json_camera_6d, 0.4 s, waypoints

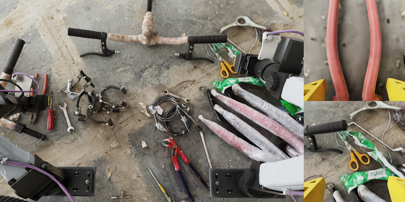R 320 -131 762, -3 -42 91, 100 6 7, 67. L -457 -8 932, 4 -18 98, 100 8 -3, 65. Camera 921, 0 -25 -97
{"right": {"position": [0.320, -0.131, 0.762], "rotation": [0.081, -0.906, -0.416, 0.996, 0.059, 0.066], "gripper": 0.067}, "left": {"position": [-0.457, -0.008, 0.932], "rotation": [0.073, -0.981, -0.178, 0.997, 0.079, -0.026], "gripper": 0.065}}

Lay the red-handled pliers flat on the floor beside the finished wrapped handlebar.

{"right": {"position": [0.321, -0.131, 0.762], "rotation": [0.089, -0.906, -0.414, 0.996, 0.068, 0.065], "gripper": 0.068}, "left": {"position": [-0.466, 0.009, 0.808], "rotation": [0.107, -0.968, -0.227, 0.993, 0.116, -0.028], "gripper": 0.065}}
